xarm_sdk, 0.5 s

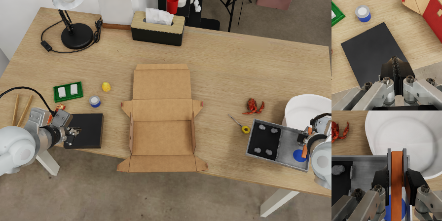R 622 -435 180, 58 -18 -80, -19 -98 8, 20. L 541 306 151, 53 -16 -83, -26 -96 2, 0. Camera 170 -43 1049, 48 7 -88, 15 -99 0
right.set_servo_cartesian([622.1, -435.2, 179.9, 174.0, -36.7, -7.3])
right.set_gripper_position(170)
left.set_servo_cartesian([541.5, 306.4, 151.0, 178.7, -33.9, -14.5])
left.set_gripper_position(0)

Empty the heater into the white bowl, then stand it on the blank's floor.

right.set_servo_cartesian([672.1, -492.0, 215.5, 162.4, -41.3, 3.2])
right.set_gripper_position(0)
left.set_servo_cartesian([541.4, 306.6, 150.9, 178.7, -34.0, -14.5])
